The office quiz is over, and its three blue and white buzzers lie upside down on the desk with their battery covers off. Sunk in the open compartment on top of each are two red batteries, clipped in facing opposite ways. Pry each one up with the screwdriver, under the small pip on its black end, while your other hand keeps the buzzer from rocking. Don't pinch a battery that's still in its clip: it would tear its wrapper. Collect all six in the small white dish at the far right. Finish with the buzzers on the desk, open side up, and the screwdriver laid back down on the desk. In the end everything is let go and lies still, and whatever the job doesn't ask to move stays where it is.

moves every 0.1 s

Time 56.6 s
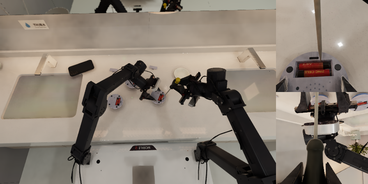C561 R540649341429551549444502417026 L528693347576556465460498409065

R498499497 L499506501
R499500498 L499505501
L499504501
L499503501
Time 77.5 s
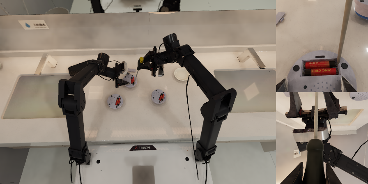C561 R500653371414550508493502400026 L487693377582557507509499400065

R499503490505500500490
R500502485508500500490
R499502482510500500490
R499503481510500500490
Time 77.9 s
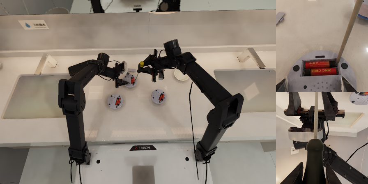C561 R501654366413548514492514401026 L487693377582557507509499400065

R499503481510500500490
R499504482510500501490
R499505482509500501490
R499506481509499501490
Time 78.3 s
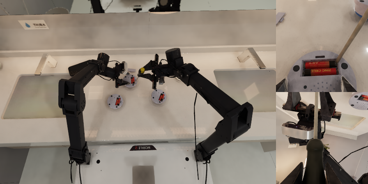C561 R501655360413545521492528405026 L487693377582557507509499400065

R499507481509499500490
R499507481509499500490
R499508481509499500490
R499509481509499500490
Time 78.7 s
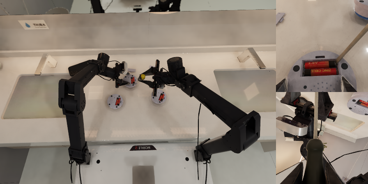C561 R502656354413541527492542410026 L487693377582556507509499400065

R499510482509499500490
R499511482509499501490 L499502500
R499512483509499501490
R499512483509499500490
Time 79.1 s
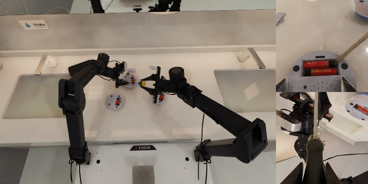C561 R502659348412535532491555417026 L487693377582556507509499400065

R499505487505499500490
R499497490
R500483505490499500490 L499501501
R502472519481500501490 L499501501
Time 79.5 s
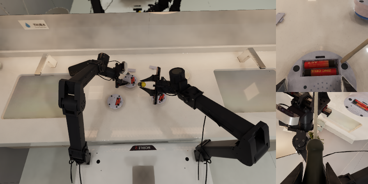C561 R502654348412536530492552415026 L487693377582556506509499400065

R510476535475500507490 L499502501
R519487545473501512490
R523498550472502516490
R523500551474502519490
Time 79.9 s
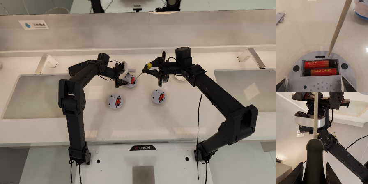C561 R509650366407531521484519403026 L487693377582557506509499400065

R522503551476501521490
R523506551477501521490
R515507536484500515490
R507507522491500509490
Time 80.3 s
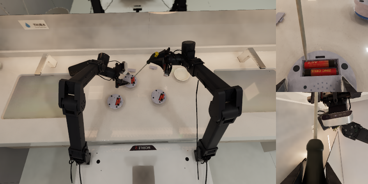C561 R515655383403517518480488403026 L487693377582557506509499400065

R500501508497499505490
R500499503
R501498501
hold
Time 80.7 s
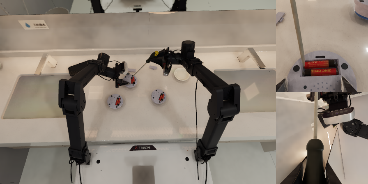C561 R515654385402514517481486403026 L487693377582557506509499400065

hold
hold
hold
hold
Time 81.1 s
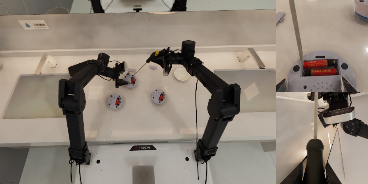C561 R515654385402514517481486403026 L487693377582557506509499400065

hold
R498504501
R496507501499499500490
R496508502
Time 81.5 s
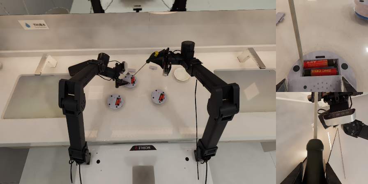C561 R515656385402514517481485403026 L487693377582557506509499400065

R497506501
R498503502
R498501503
R498501503
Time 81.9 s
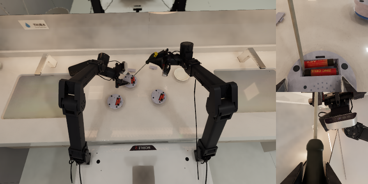C561 R514658386402514516482485403026 L487693377582557506509499400065

R499500503
R498502503499500500490
R498506504
R498506504498500500490
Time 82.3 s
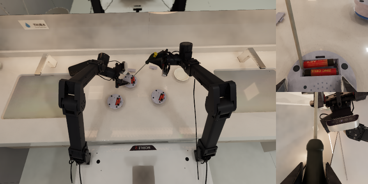C561 R514660387402514516482483403026 L487693377582557507509499400065

R498504503498500500490
R499503507494500500490
R499503512491501499490
R499504515488501499490
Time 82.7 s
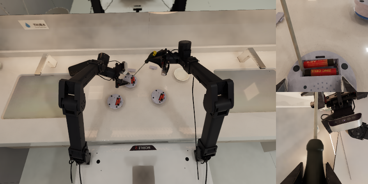C561 R513660390402515514483476405026 L487693377582557507509499400065

R500505516488501499490
R500505516488501499490
R501506515488502498490
R501507515488502498490
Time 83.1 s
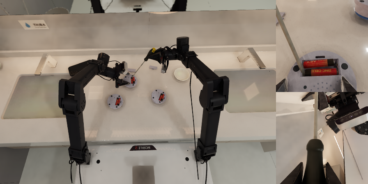C561 R513662395402518511483462409026 L487693377582557507509499400065

R501507516488502498490
R501508516488502498490
R501509515489502498490
R501510515489502498490
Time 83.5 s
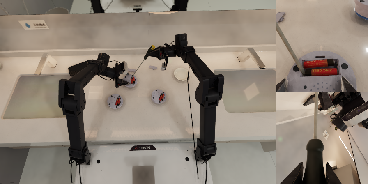C561 R512663400402520508483449416026 L487693377582557507509498400065

R501510516489502498490
R501511516489502497490
R502511515489502497490
R502510512491502497490
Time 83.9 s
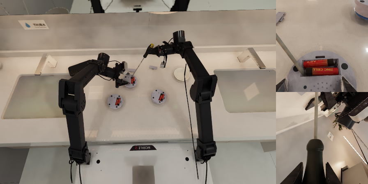C561 R511666405402521504483438424026 L487693377582557507509498400065

R502509509493502497490
R503501505498502497490
R504493502503502498490
R505481496510502498490
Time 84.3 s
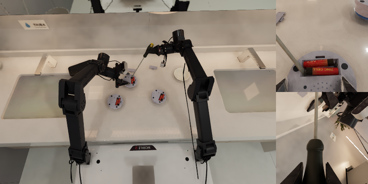C561 R512666406403523504482435426026 L487693377582557507509498400065

R505471491516502499490
R508465479522501500490
R511468470524500500490
R511477471521500500490
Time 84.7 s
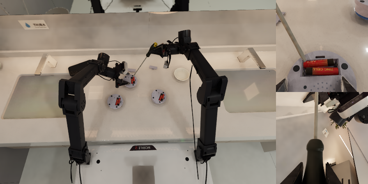C561 R516656397403521510481454413026 L487693377582557507509498400065

R510483476518500500490
R505490487511500500490
R501494495506500500490
R500497498
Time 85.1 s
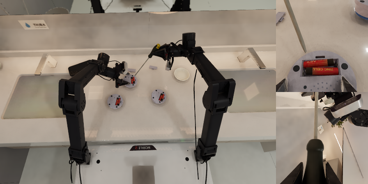C561 R518654393403518513481464409026 L487693377582557507509498400065

R500497498
R500496499
R500495499
R500497499
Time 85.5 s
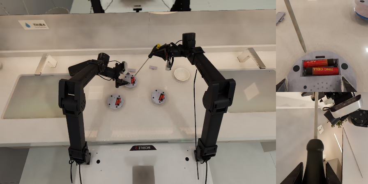C561 R518653393403518513481465408026 L487693377582557507509498400065

R500497499
hold
hold
hold
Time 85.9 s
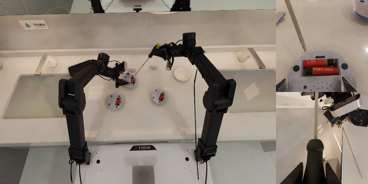C561 R518653393403518513481465408026 L487693377582557507509498400065

L497499501
L495497501
L495493501
L497489500
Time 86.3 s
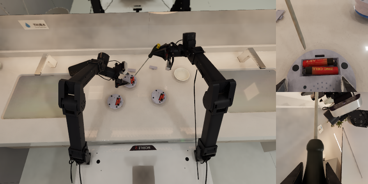C561 R518653393403518513481465408026 L486693377581559506509497400065

R495498493501500498490 L499484500
R491496485501501497490 L501478500501501497500
R478490463504501493490 L495477489502503495500
R469486446506502489490 L490476478503506493500
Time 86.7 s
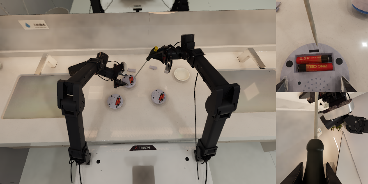C561 R513650383404524515478469407026 L483693373577563504509494401065

R461484438508501487490 L484474467504509492500
R460488439507502487490 L480473461504510491500
R459498444506504486490 L480473459505511490500
R457502447506504486490 L481474460506511489500
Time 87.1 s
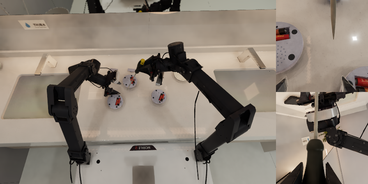C561 R497643357409538518475485404026 L473692357576565494499492400065

R454504449506504487490 L482476461506511488500
R453506450505505487490 L482479461506510488500
R462507462504505489490 L488480472506507488500
R472506473503505491490 L494481482506505489500
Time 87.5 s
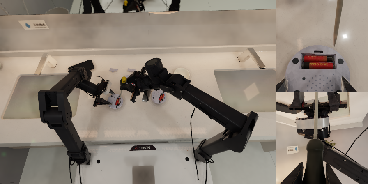C561 R481644336416549522473497404026 L464691341577562484487491401065

R488503492502505495490 L501482496507502490500
R496504501501503498490 L505483504507500491500
R500505506 L507483508507498491500
R499504505 L508483509506498492500
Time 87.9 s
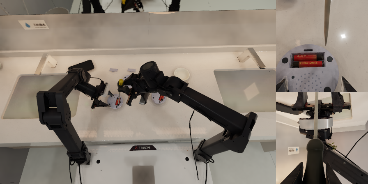C561 R479643334418551525471500404026 L463691338577562482483492402065

R499504504 L508483510506497492500
R499504504 L508483510506497492500
R499503503 L508486508504498492500
R499502502 L506490505502498493500
